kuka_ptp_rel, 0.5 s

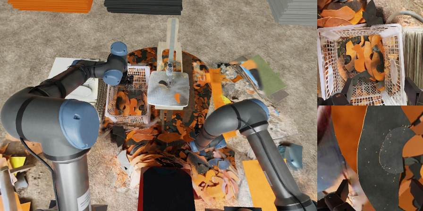R joints -72 -176 -94 0 90 -64, 540 -355 -457, 0 0 -100, 99 -15 0, 88. L joints -95 -132 -81 -58 99 174, 698 229 12, 0 16 -99, 1 99 16, 75. Camera 113 -15 897, 46 1 -89, 3 -100 0

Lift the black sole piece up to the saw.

R: PTP_REL {A1 0.04, A2 0.01, A3 0.06, A4 -0.09, A5 -0.08, A6 -0.06}
R: GRIP(49.2)
L: GRIP(34.1)
